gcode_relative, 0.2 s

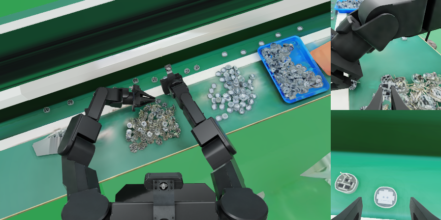R 641 -18 29, 70 30 -64, 40 -92 0, 51. L 500 49 103, 3 -97 -24, -100 -5 6, 9. Camera 27 -2 1226, 35 0 -94, -2 -100 0

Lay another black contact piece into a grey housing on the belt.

T1 G91 G1 X4.9 Y2.1 Z-8.2 A0.0 B0.0 C0.0 S52.0
T2 G91 G1 X1.5 Y0.3 Z2.2 A-0.6 B0.0 C0.3 S8.2
